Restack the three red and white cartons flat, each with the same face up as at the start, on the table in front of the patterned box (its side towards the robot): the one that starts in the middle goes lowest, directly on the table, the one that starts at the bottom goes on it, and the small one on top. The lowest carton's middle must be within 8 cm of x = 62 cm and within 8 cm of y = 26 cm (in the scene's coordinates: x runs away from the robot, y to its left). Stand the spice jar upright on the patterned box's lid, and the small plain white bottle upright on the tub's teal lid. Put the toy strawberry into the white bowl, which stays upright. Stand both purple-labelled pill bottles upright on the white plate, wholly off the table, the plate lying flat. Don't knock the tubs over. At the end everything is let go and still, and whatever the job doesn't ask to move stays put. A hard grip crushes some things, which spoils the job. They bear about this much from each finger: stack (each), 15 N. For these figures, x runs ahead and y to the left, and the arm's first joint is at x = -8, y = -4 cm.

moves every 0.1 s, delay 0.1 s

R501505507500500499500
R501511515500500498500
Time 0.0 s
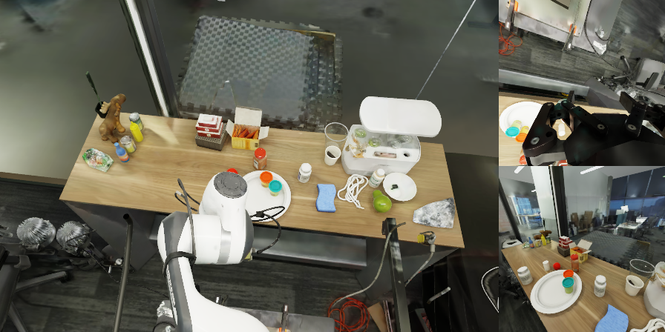C559 R465736324473596496405473482082e505652209

R502520527501499496500
R503527537501499495500
R503526537501498494500
R503527541500498494500
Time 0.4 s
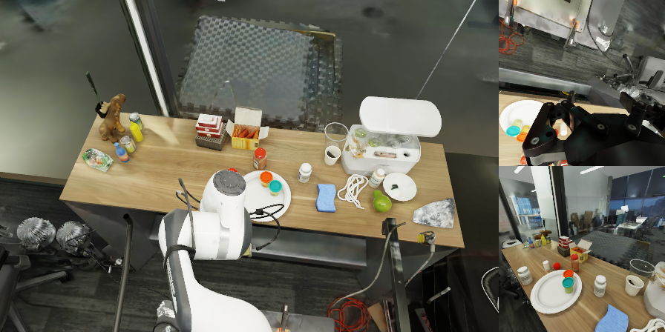C559 R466741329475597497405475483082e504650215

R503526545501498493500
R503526548501497493500
R503528550501497493500
R504529551501498493500
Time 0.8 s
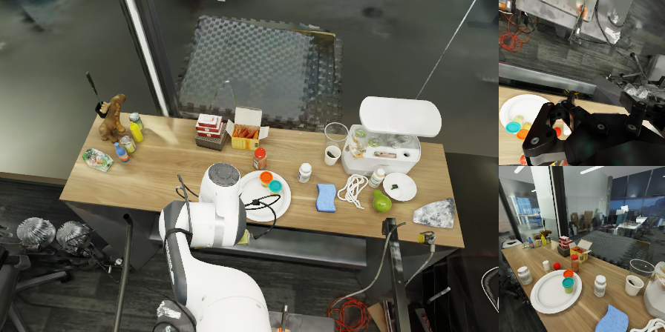C559 R466749338480598498404480482082e502646228

R504529551501498493500
R504530551500498493500
R503530551500498493500
R502529551501499494500
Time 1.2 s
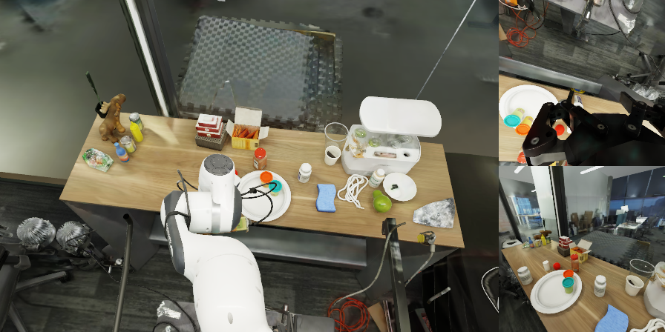C559 R467758350486599498403486480082e499644244

R502530552501499494500
R502530552501500493500
R501528550501500493500
R500521540501500495500
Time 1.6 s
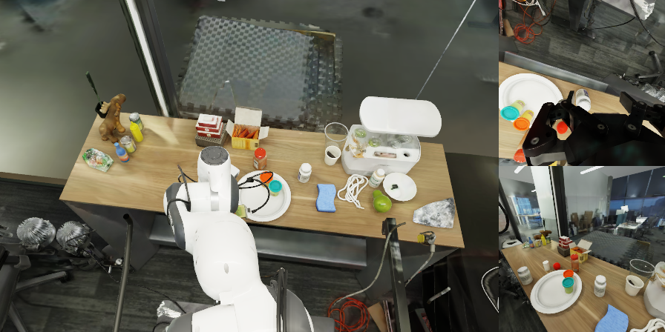C559 R468767361492600498403492479082e496645259

R499518536501500496500
R500515533501500497500
R501512531502500497500
R501511528502500497500
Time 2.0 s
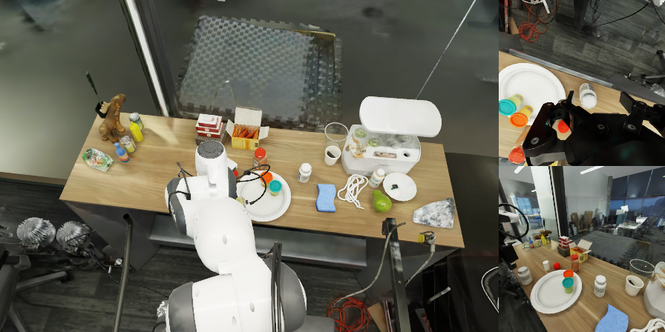C559 R468773369496600498403496478082e495648269

R501510525502501497500
R501507520
R501505519
R501504518
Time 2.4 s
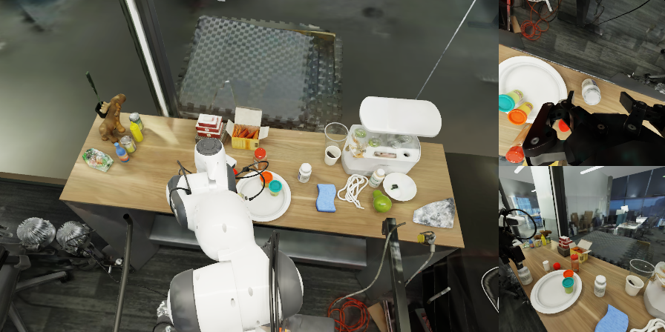C559 R469776373498600498403497478082e494650274

R501504518502500498500
R501505518
R501505518
R501504515
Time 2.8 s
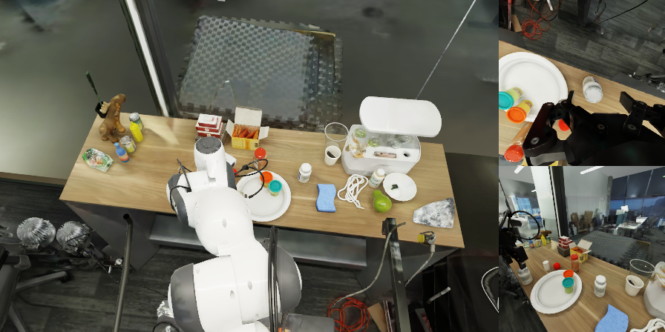C559 R468777376499600498403498478082e494651277

R501502513
R502500511
R502499510
R502499510
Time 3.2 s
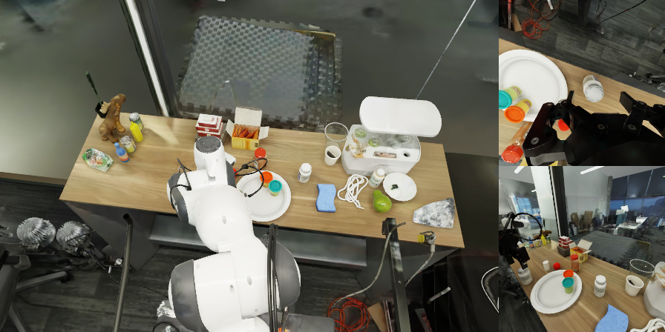C559 R468778377499600498403498477082e494652279

R501499508
R501500505
R500501503
hold
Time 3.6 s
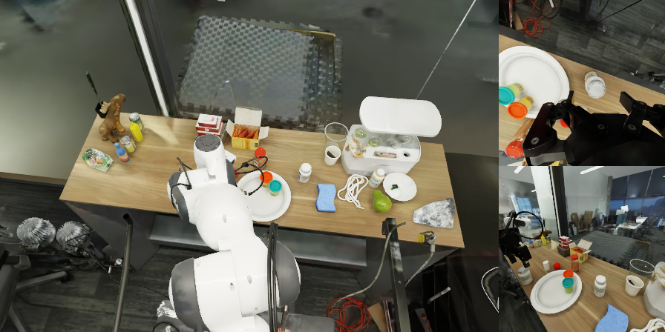C559 R469778379500600500402500478082e494652280

hold
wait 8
R499507499
R497516500
R497526500
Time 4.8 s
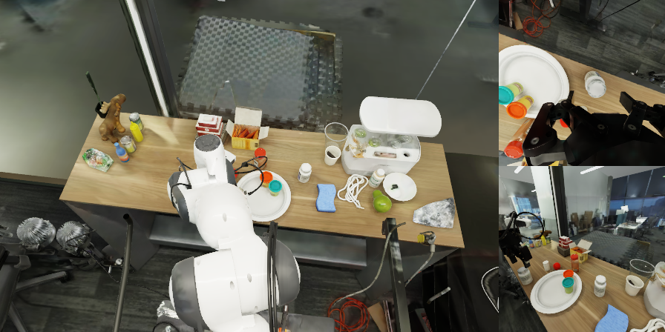C559 R469778380500600500402500478082e494652280

R497534499
R498535498
R498533498
R499526498
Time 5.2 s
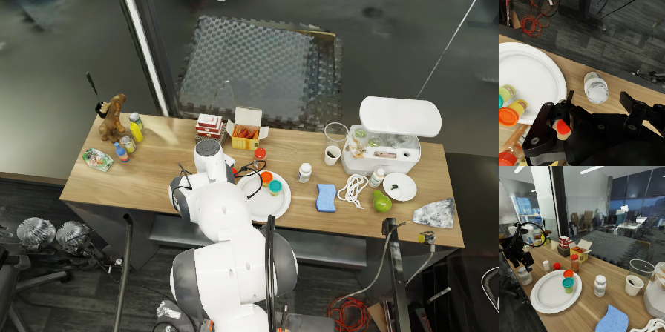C559 R468786380499600500402499478082e493655285

R499519497
R500512497
R500507497
R500504497500500499460
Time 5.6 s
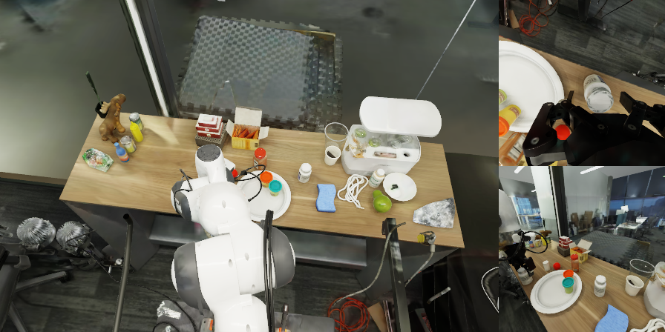C559 R467792380499600500402499478082e493657288

R500502497500500499460
R500502497500500499460
R500502497500500499460
R500502497500500499460
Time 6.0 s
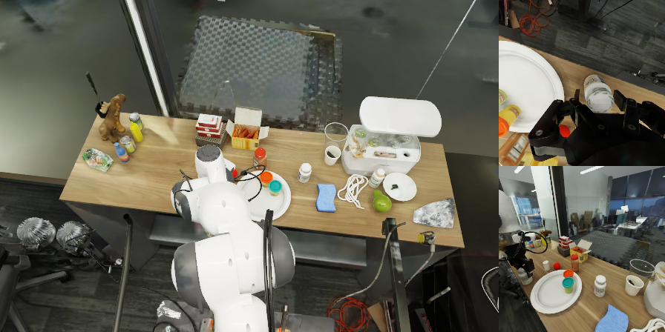C559 R467792380500600500402500478058e493657288

R500502497500500499460
R500502497500500500460
R500502497500500500460
R500502497500500500460
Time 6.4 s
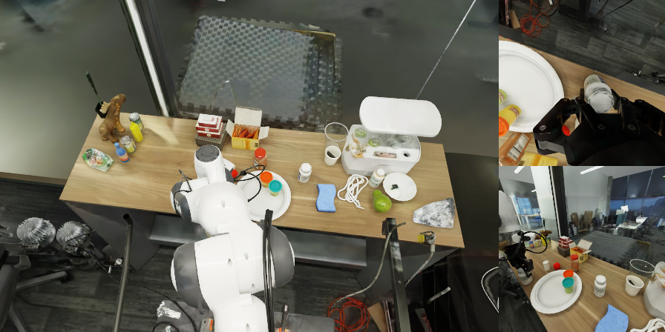C559 R467792380500600500402500478046e492657288

R500502497
R501502497
R501502497
R501502497
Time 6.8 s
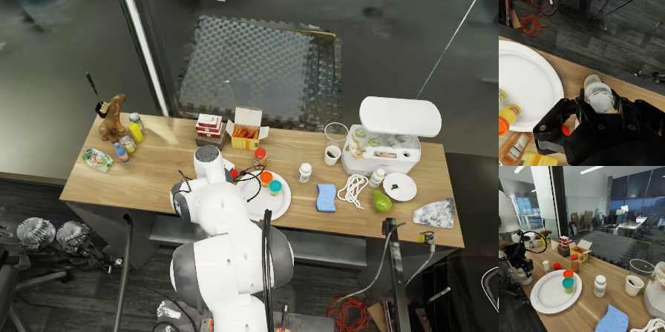C559 R467792380500600500402500478046e492657288

R501492497
R501482497
R501475497
R501467497
R501469497
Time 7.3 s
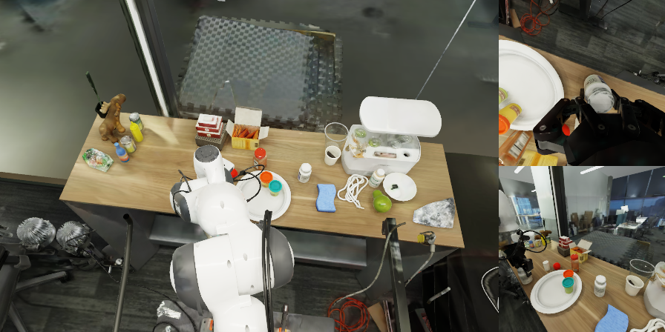C559 R467791381500600501402500478046e492657288

R501474495
R501481494
R501486494
R501489494
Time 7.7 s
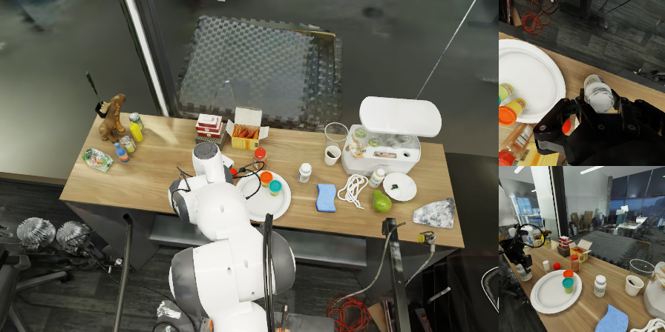C559 R467787381500600502403501478046e492655285

R501489495
R501489496
R500490498
R500494500
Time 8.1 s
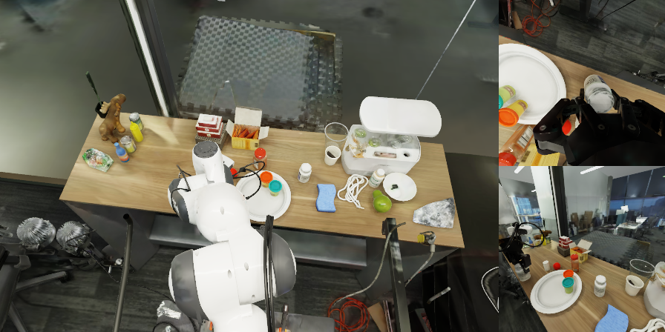C559 R467785380501600500402501478046e493654284

R500498501
R500502501
R500503501
R500503502
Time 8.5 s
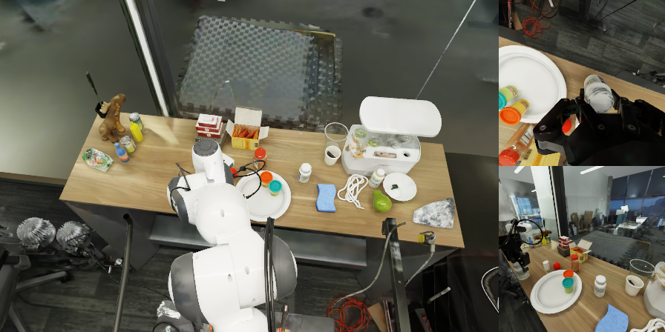C559 R467783379500600500402500479046e493654283

R500503502
R500503502
R500503502
R500503502
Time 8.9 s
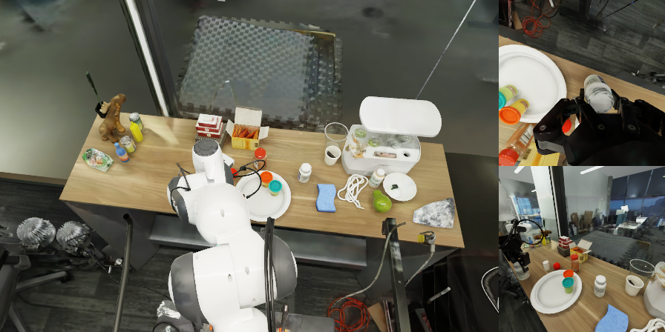C559 R467783379500600500402500478046e493654283

R499503502
R499502502
R498501502
R498500503
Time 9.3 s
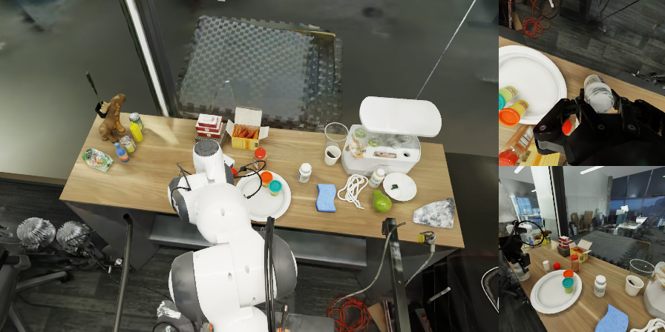C559 R468784379500600499402500478046e493654283

R499499503
R499499503
R500499502
hold
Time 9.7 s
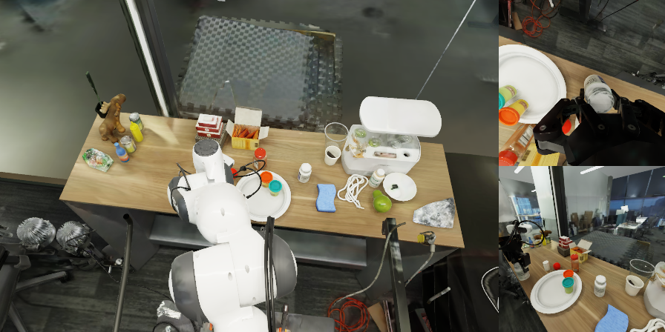C559 R467784380500600500402500478046e493654283

R504494501
R508487501500501500490
R522487501500503500490
R536488499500505500490
R536490495499505499490
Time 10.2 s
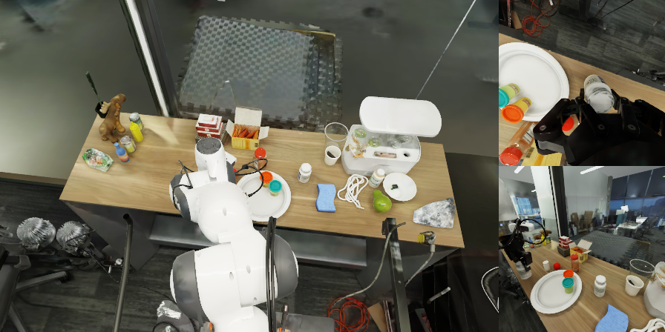C559 R470783382499600501402500480046e494654283

R542491493499505499490
R544492491499506499490
R544492489499506499490
R548493488498506500490
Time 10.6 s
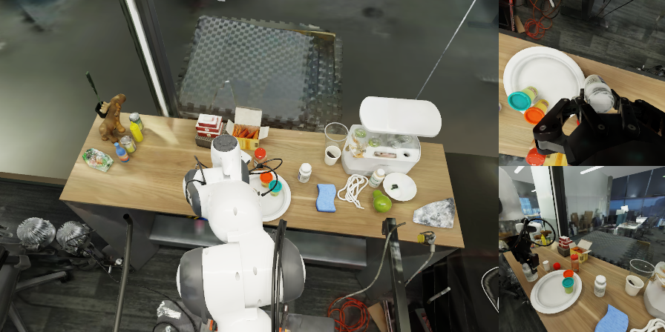C559 R480782384500600501401500485046e496654283

R549493487498506500490
R547493487499506500490
R547495487499507499490
R545497487499507499490
